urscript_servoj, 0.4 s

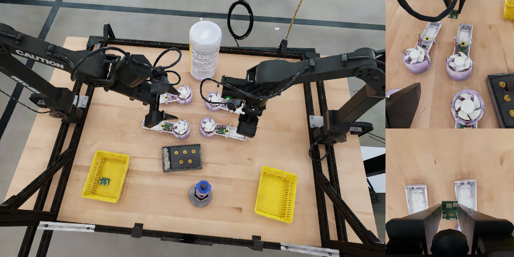R joints -3 97 69 -63 -1 11, 13 -171 92, -1 -2 -100, -97 24 0, 22. L joints -1 78 51 -14 -4 -2, -1 68 177, 5 -76 -65, -100 -6 -1, 79. Camera -317 -8 790, 37 2 -93, 9 -100 1
servoj([-0.0545, 1.6987, 1.2046, -1.0990, -0.0181, 0.1945]) # right
rq_move(186) # right
servoj([-0.0127, 1.3610, 0.8963, -0.2421, -0.0683, -0.0308]) # left
rq_move(3) # left

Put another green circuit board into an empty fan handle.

servoj([-0.2463, 1.8477, 1.3722, -1.1078, -0.0051, 0.0034]) # right
rq_move(218) # right
rq_move(0) # left
